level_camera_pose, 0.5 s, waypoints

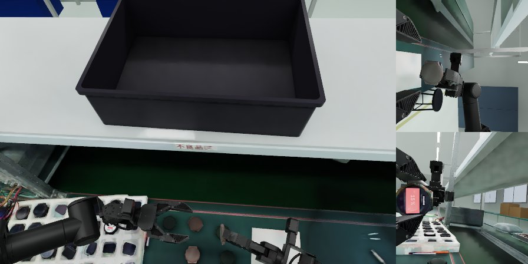R 35 816 145, -91 -7 40, -2 99 11, 54. L -70 797 173, 99 9 -13, -13 2 -99, 74. Camera 1017, -5 84 54, 100 6 0
R509704286409493540498599511054 L482699293599509487487502401074

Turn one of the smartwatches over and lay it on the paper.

R539715277412537529545585529013 L499716295588543480476505403074
